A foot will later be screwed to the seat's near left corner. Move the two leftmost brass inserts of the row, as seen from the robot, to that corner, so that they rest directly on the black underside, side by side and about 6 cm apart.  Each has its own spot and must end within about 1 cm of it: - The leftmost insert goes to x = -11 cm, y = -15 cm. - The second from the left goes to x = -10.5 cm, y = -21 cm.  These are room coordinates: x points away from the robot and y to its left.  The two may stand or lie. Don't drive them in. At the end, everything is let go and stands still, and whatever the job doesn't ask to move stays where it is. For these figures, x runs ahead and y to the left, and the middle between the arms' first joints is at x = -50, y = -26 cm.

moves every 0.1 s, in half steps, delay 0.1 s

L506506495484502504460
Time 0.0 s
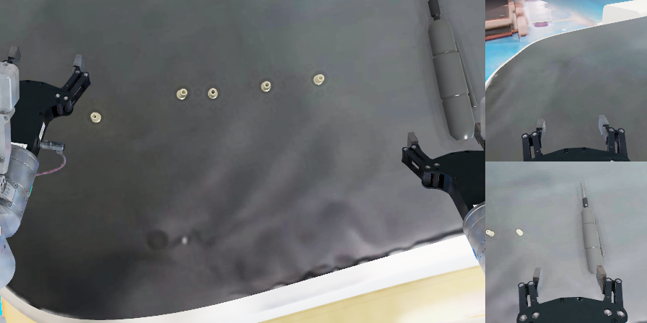C573 R555719323488556582599498515071e581713198 L440720348511527596599502488071e431716207

L509514489471502509460
L515506486469502511469
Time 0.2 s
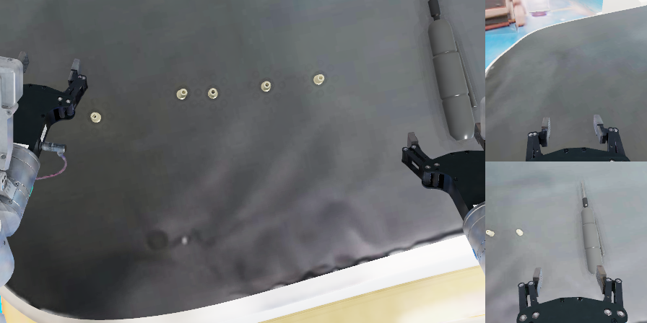C573 R555719323488556582599498515071e581713198 L441723347511536593599502487049e431716208

L518512484467504512488
L518512484469504511500
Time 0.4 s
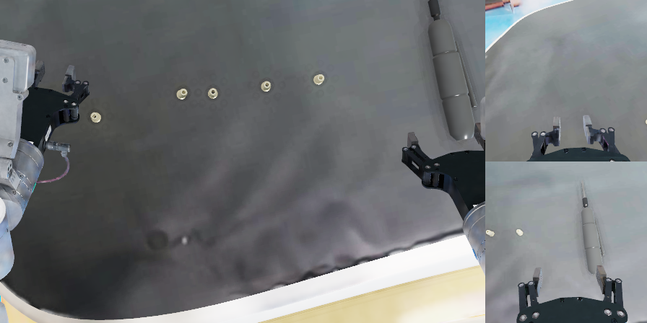C573 R555719323488556582599498515071e581713198 L443725345510548587599504486029e430715212

L518512484469504511500
L518514484467502512500
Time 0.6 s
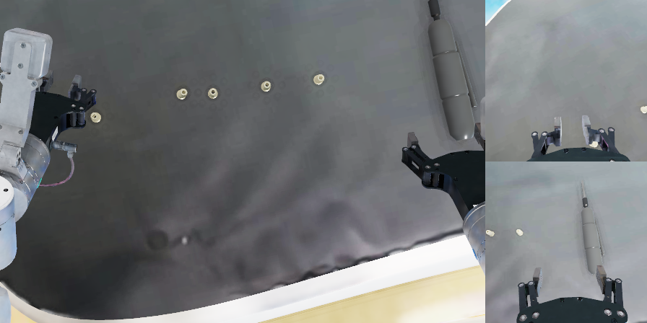C573 R555719323488556582599498515071e581713198 L445727342509559580598506484028e429714216

L514516480467502512500
L511504493483502506500
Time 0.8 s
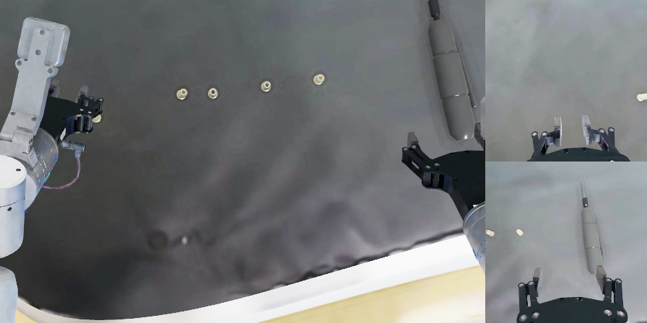C573 R555719323488556582599498515071e581713198 L447729341508567574598507482028e427713221

L496518482475502513500e375422557
L498524478469502513500e396418565
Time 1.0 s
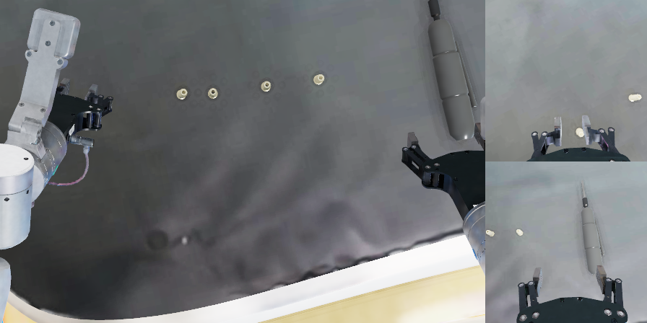C573 R555719323488556582599498515071e581713198 L449729340509571570598507481028e419709225

L496522480469502515500e425424566
L491514487479500512500e451442547
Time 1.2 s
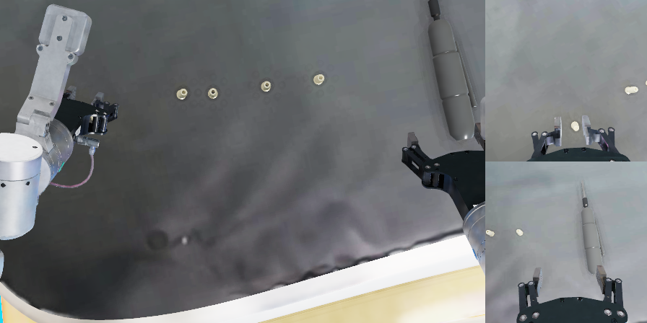C573 R555719323488556582599498515071e581713198 L451731338508577563598507479028e411703230

L491506495487500509500e476462535
L500506496487500507500
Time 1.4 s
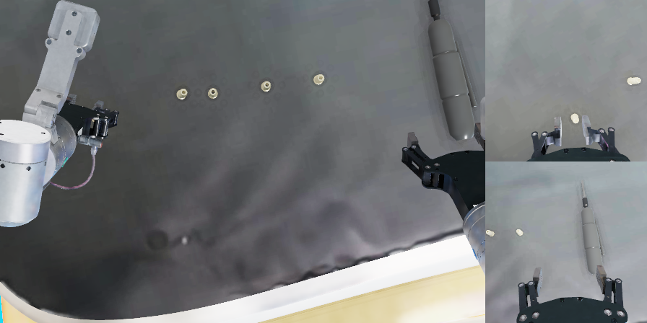C573 R555719323488556582599498515071e581713198 L450733337505581558597509479028e407698235

L504506496487502505500
L510506495487502505500e489466533
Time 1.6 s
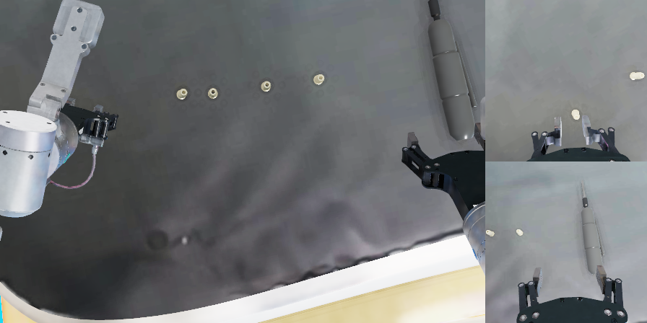C573 R555719323488556582599498515071e581713198 L450734336503585553597510478028e406695238

L501506494487500507500e489466531
L496500502494500505500
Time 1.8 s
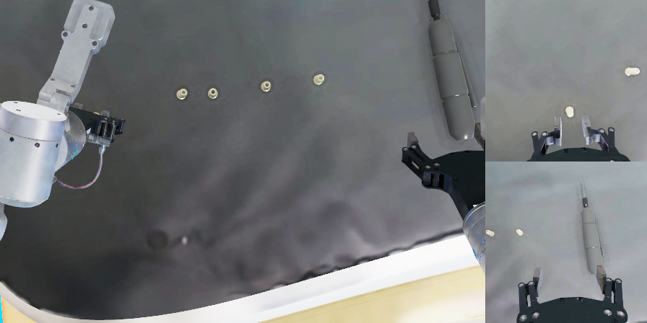C573 R555719323488556582599498515071e581713198 L452735335502588548597510477028e406692241

L496498504
hold
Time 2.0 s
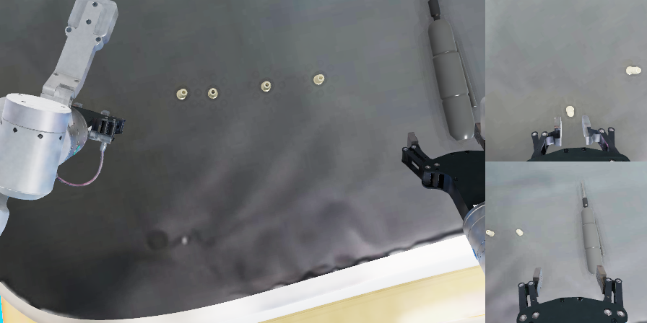C573 R555719323488556582599498515071e581713198 L451735335502588547597511476028e405691242

hold
hold
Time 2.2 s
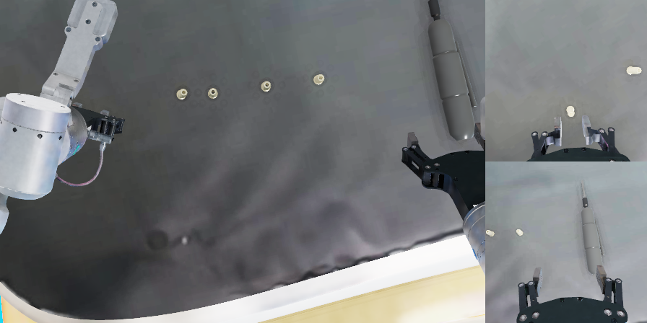C573 R555719323488556582599498515071e581713198 L451735335501588547597511477028e405691242

L498508504
L499520508
L501526506e487480507
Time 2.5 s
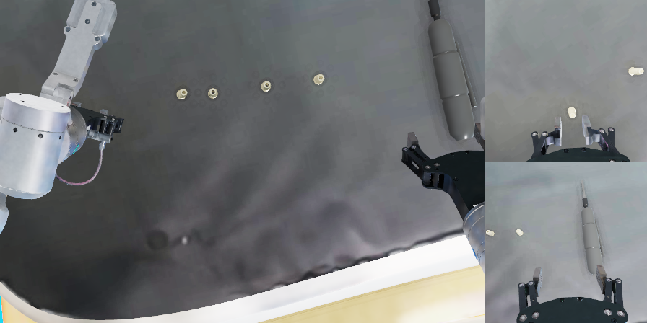C573 R555719323488556582599498515071e581713198 L451736336501588547597511477028e405690242

L504526504e481474510
L493518507
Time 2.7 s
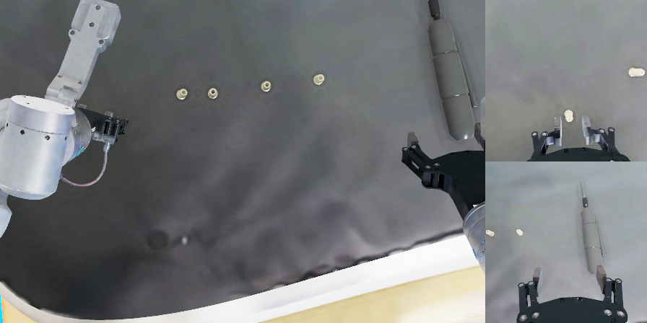C573 R555719323488556582599498515071e581713198 L452739336502588547597510477028e404689243

L496514504
L498512504
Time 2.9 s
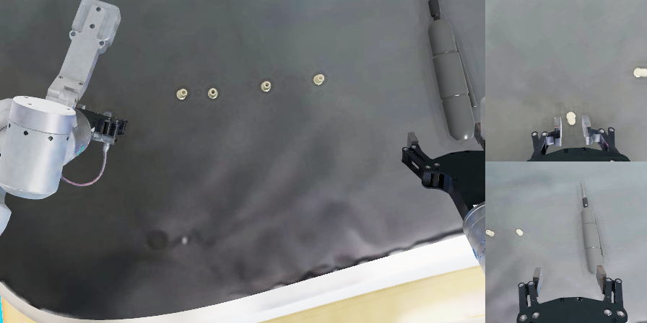C573 R555719323488556582599498515071e581713198 L451741337501588547597511477028e403687244

L500514504e485472512
L500514504e483468514
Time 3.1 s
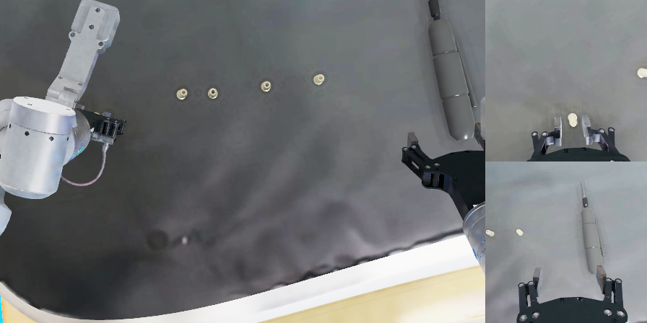C573 R555719323488556582599498515071e581713198 L451742337502588547597510477028e403686244

L490506505
L498506502
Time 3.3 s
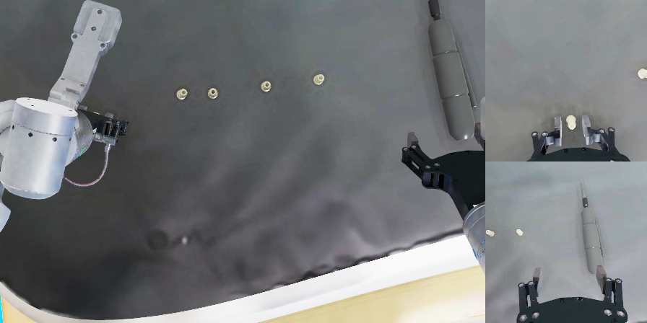C573 R555719323488556582599498515071e581713198 L451743338501588547597511477028e401684245

L500506502
L500504502500500500472e493484507
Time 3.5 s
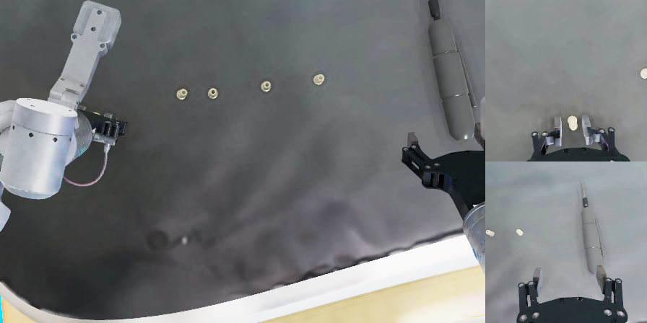C573 R555719323488556582599498515071e581713198 L451744338501588547597511477028e401683245

L502500500500500500472e493484507
L496496502500500502485
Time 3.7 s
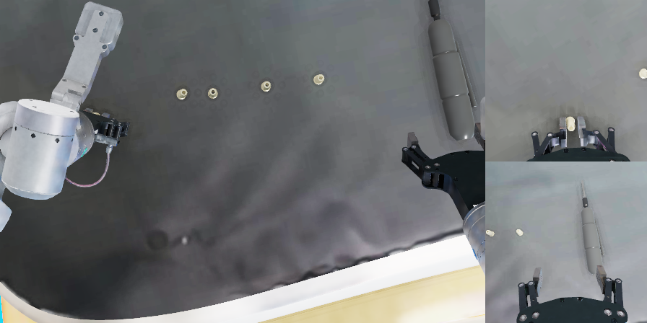C573 R555719323488556582599498515071e581713198 L451744338501588547597511477013e401682246

L500500500500500500490
L500500500500500500490
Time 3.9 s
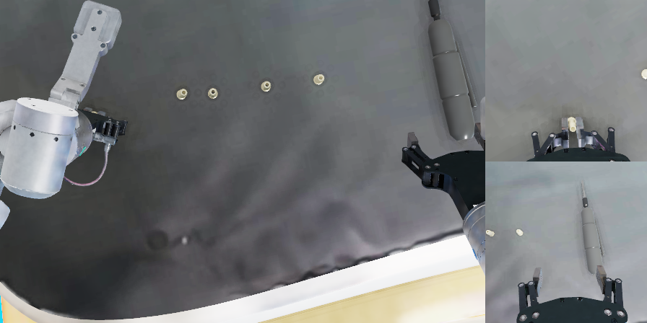C573 R555719323488556582599498515071e581713198 L451744338501588547597511477010e400681246

L502500500500502500490
hold
hold
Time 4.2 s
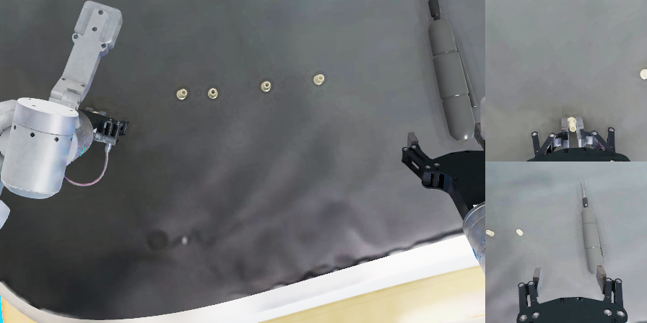C573 R555719323488556582599498515071e581713198 L451744338501588547597511476010e400681246

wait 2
L500486496
L501474492
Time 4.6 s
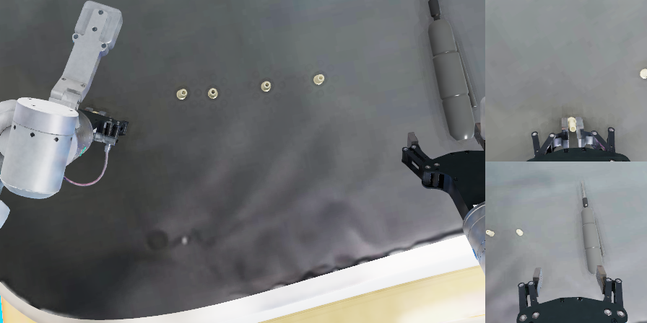C573 R555719323488556582599498515071e581713198 L451744338501588547596511476010e400681246

L515468472
L527470451
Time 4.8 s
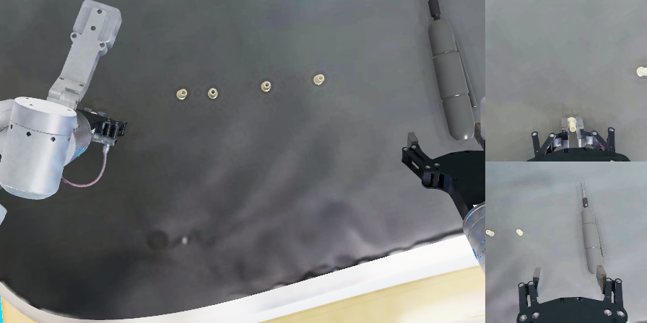C573 R555719323488556582599498515071e581713198 L451741336501588547596512476010e399681246

L520488464e483484494
L520504462e483484494
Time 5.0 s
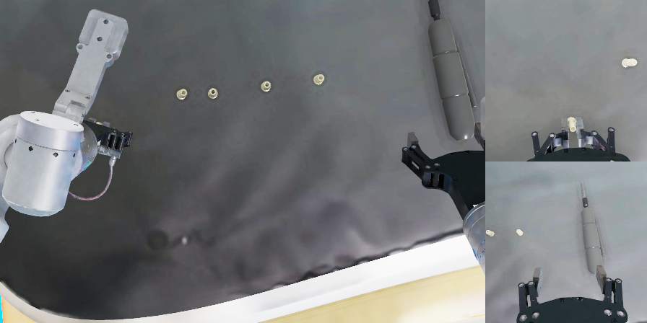C573 R555719323488556582599498515071e581713198 L454738331501588547596511476010e398681244

L525506449
L536512440
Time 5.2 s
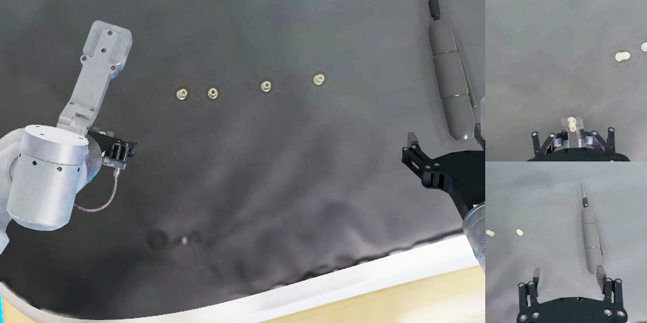C573 R555719323488556582599498515071e581713198 L457738326501588548597512477010e396680243

L534518438
L535520436
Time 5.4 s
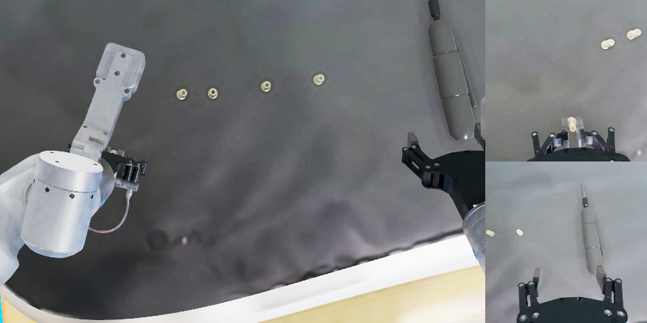C573 R555719323488556582599498515071e581713198 L459739322501588548596512476010e396681242

L534520438
L536522438e499504494
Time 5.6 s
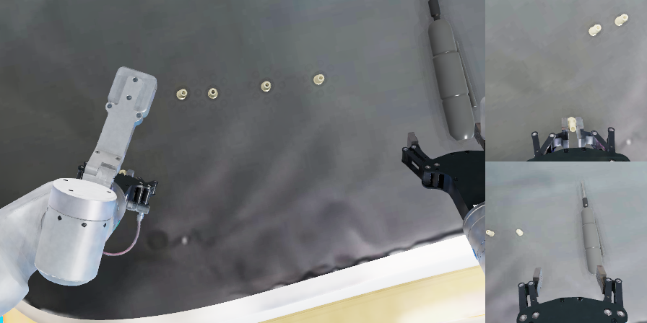C573 R555719323488556582599498515071e581713198 L462741316501588548596512477010e396682241

L536524440e500504498
L529520447
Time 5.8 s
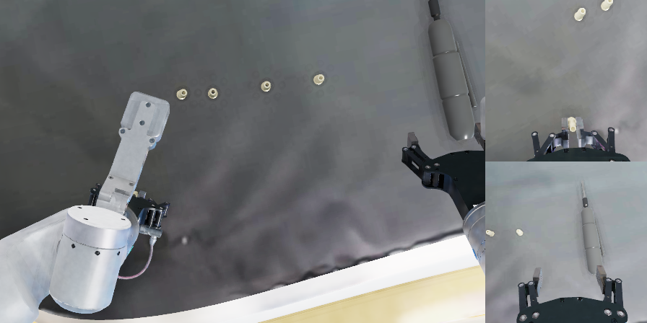C573 R555719323488556582599498515071e581713198 L466743309501588547597511477010e396683240

L520514466
L519522474
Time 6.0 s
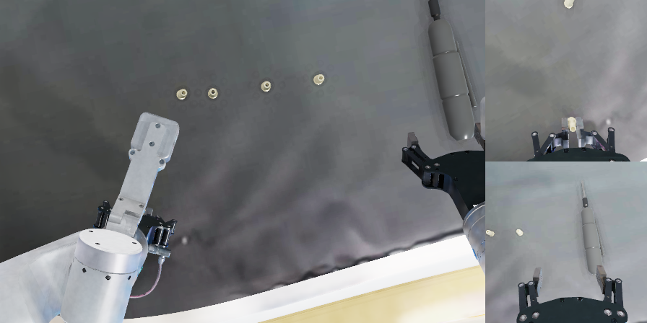C573 R555719323488556582599498515071e581713198 L468745305501588547596512476010e396683240

L516526480
L516528478e503498506
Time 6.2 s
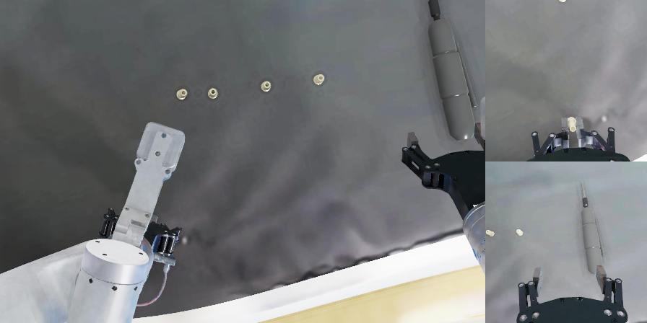C573 R555719323488556582599498515071e581713198 L469747303501588548596512476010e397684239

L512522483e501492510
L507514491
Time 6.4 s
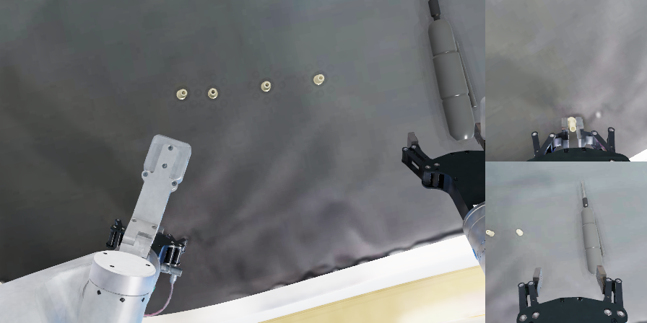C573 R555719323488556582599498515071e581713198 L471750301501588547596511476010e397684240

L503510494
L504510498
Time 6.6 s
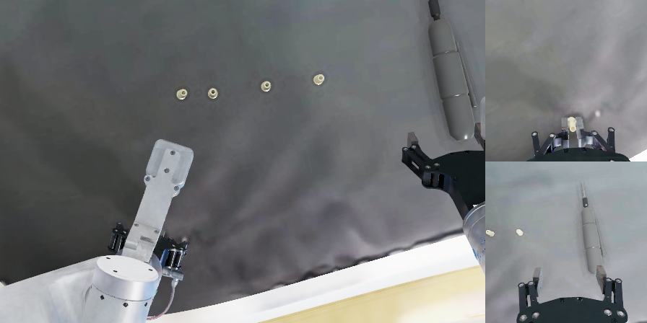C573 R555719323488556582599498515071e581713198 L471751301501588547596512476010e397684240

L504514500
L504516500e501494508
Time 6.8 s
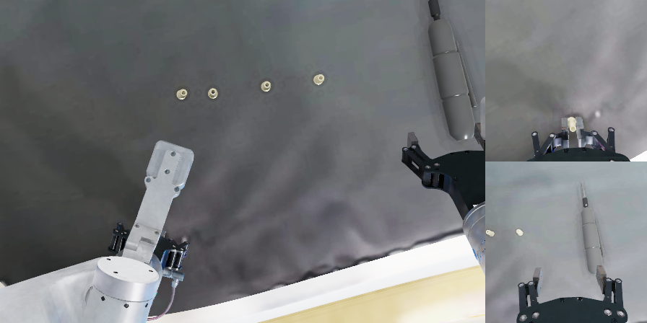C573 R555719323488556582599498515071e581713198 L471752301501588547596512476010e397684240

L504518500e501492510
L500508504
